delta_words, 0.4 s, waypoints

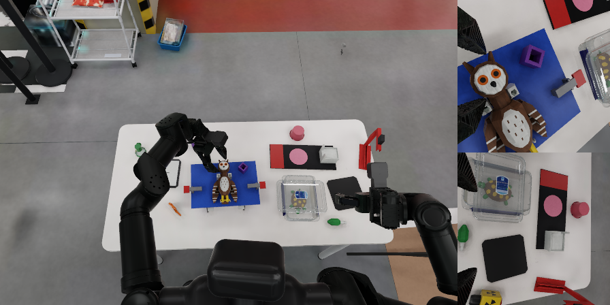R 431 1017 356, -1 87 48, 100 0 3, 95. L -23 1169 536, 45 86 -23, -42 -2 -91, 61. Camera 1280, 0 89 45, 100 -1 0

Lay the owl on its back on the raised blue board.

R tipaway 0 L left 7 up 14 away 3 tipaway 0 open 1
